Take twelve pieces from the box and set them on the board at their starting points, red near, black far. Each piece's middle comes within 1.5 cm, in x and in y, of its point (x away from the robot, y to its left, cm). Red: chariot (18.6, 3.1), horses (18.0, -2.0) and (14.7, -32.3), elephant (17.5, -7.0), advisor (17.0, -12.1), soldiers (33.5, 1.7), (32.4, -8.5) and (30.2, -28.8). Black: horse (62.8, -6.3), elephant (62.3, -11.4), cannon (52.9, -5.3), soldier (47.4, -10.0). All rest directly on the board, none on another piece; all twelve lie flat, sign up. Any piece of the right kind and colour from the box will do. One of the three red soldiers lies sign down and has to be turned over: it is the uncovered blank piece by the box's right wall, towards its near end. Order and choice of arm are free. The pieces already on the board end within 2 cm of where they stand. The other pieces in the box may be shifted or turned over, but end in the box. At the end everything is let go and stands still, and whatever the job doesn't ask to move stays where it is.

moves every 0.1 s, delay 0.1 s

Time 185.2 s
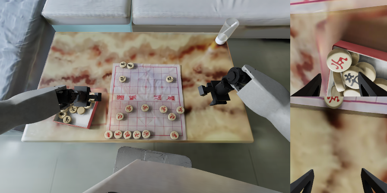C568 R583675316486599494490504599068e645610225 L423690323508593536499536407052e360578236 E508568

L505514505500497505500
L504513505500498503500
L502511507
L500510505
L500509504
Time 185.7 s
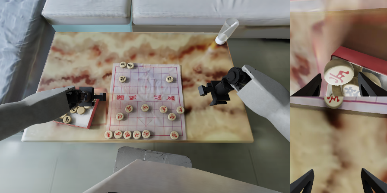C568 R583675316486599494490504599068e645610225 L425697326502593536500536407052e363587237 E508568

L500507503
L501505503
L501504502
L500503501
hold
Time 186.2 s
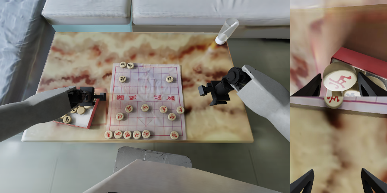C568 R583675316486599494490504599068e645610225 L424699327501593536501536407052e364589238 E508568

hold
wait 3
L500500500500500500495
L500500500500500500495
L500500500500500500490
L500500500500500500490
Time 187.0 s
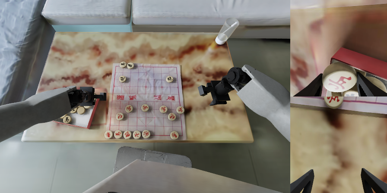C568 R583675316486599494490504599068e645610225 L424699327501593536501536407047e365589238 E508568

L500500500500500500490
L500500500500500500495
L500500500500500500495
L499499498500500500495
L498498496500500500505
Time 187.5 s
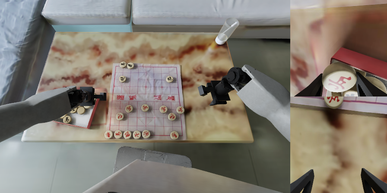C568 R583675316486599494490504599068e645610225 L424699327501593536501536407046e364589238 E508568

L498494495
L499490496
L499485496
L498481497
L497477499
L497476500
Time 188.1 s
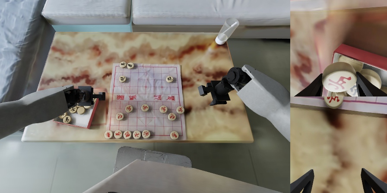C568 R583675316486599494490504599068e645610225 L425693325502593537500537407046e362584237 E508568

L498485500
L499494500
hold
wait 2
L513498492494502502500
L526495485488505504500
